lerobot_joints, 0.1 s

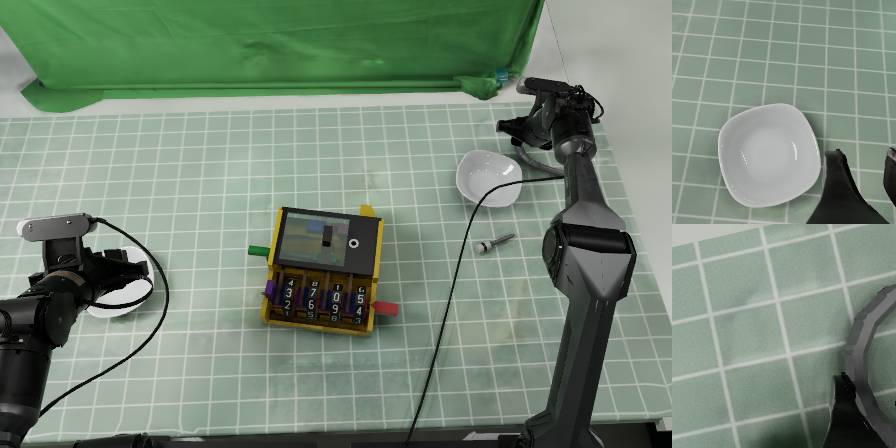R joints -10 146 -130 0 55 3, 592 -386 39, 41 -7 -91, -17 -99 0, 32. L joints 7 55 -42 0 42 0, 264 325 199, 64 8 -77, 12 -99 0, 28. Camera -1 -1 860, 44 0 -90, 0 -100 0
{"right_j1.pos": -9.8, "right_j2.pos": 145.6, "right_j3.pos": -130.3, "right_j4.pos": 0.5, "right_j5.pos": 54.9, "right_j6.pos": 3.0, "right_grip.pos": 32, "left_j1.pos": 6.8, "left_j2.pos": 54.5, "left_j3.pos": -41.9, "left_j4.pos": -0.4, "left_j5.pos": 42.0, "left_j6.pos": 0.3, "left_grip.pos": 28}

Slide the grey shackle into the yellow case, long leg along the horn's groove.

{"right_j1.pos": -9.8, "right_j2.pos": 147.4, "right_j3.pos": -131.7, "right_j4.pos": 0.4, "right_j5.pos": 53.7, "right_j6.pos": 3.2, "right_grip.pos": 32, "left_j1.pos": 6.8, "left_j2.pos": 54.5, "left_j3.pos": -41.9, "left_j4.pos": -0.4, "left_j5.pos": 42.0, "left_j6.pos": 0.3, "left_grip.pos": 29}
